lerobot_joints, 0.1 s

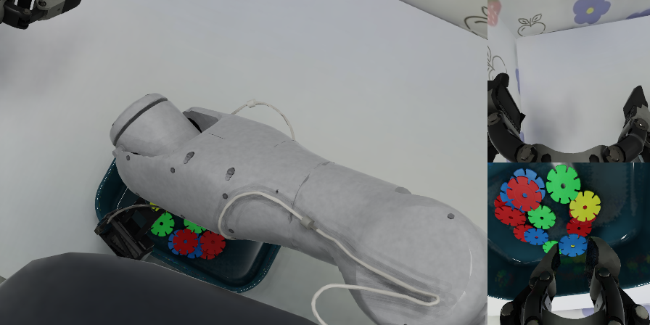R joints 0 -108 -37 -66 -48 -52 30, 307 119 47, 0 -1 -100, 43 90 -1, 30. L joints 82 -84 -117 -118 62 -34 -70, 460 349 243, 79 -20 -58, -26 -96 -3, 121. Camera 193 -10 1037, 17 7 -98, 37 -93 0
{"right_j1.pos": 0.3, "right_j2.pos": -107.8, "right_j3.pos": -37.4, "right_j4.pos": -65.7, "right_j5.pos": -47.8, "right_j6.pos": -51.8, "right_j7.pos": 29.6, "right_grip.pos": 25, "left_j1.pos": 82.2, "left_j2.pos": -84.2, "left_j3.pos": -116.6, "left_j4.pos": -117.7, "left_j5.pos": 61.8, "left_j6.pos": -34.0, "left_j7.pos": -70.0, "left_grip.pos": 100}

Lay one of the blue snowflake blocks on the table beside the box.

{"right_j1.pos": 7.2, "right_j2.pos": -105.8, "right_j3.pos": -34.0, "right_j4.pos": -71.8, "right_j5.pos": -41.6, "right_j6.pos": -52.9, "right_j7.pos": 33.7, "right_grip.pos": 20, "left_j1.pos": 82.2, "left_j2.pos": -84.2, "left_j3.pos": -116.6, "left_j4.pos": -117.7, "left_j5.pos": 61.8, "left_j6.pos": -34.0, "left_j7.pos": -70.0, "left_grip.pos": 100}
